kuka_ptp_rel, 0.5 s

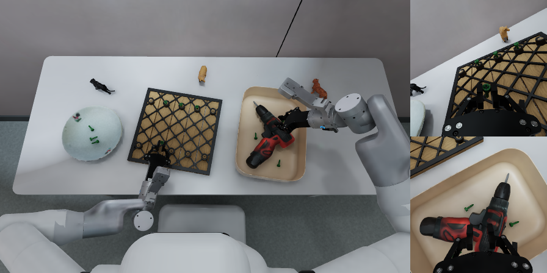R joints 48 68 -39 -105 27 61 61, 439 -267 172, 29 41 -87, 81 -58 0, 21. L joints -34 55 101 -118 -25 -5 75, 380 137 90, 98 -17 -5, -18 -91 -37, 11. Camera 138 -9 909, 32 -1 -95, 0 -100 1

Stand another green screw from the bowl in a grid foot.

R: GRIP(20.1)
L: PTP_REL {A1 16.45, A2 -10.67, A3 -20.68, A4 -3.86, A5 -14.03, A6 2.31, A7 2.90}
L: GRIP(8.3)
